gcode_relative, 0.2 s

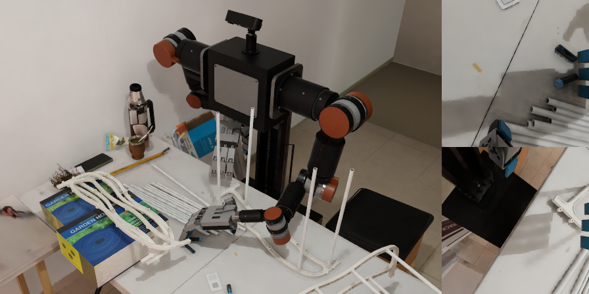R 43 -25 101, -23 -8 -97, -97 8 22, 142, tips -102 -34 149, -166 -203 125, -134 -219 125, -105 -236 124. L 412 199 41, -7 20 -98, 81 -55 -17, 141, tips -104 37 147, -154 200 130, -125 218 128, -94 233 127. Camera 1417 1106 1380, -62 -55 -56, -67 75 0

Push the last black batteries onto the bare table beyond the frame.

T2 G91 G1 X-8.8 Y1.2 Z-0.1 A0.0 B0.4 C4.2 S142.4
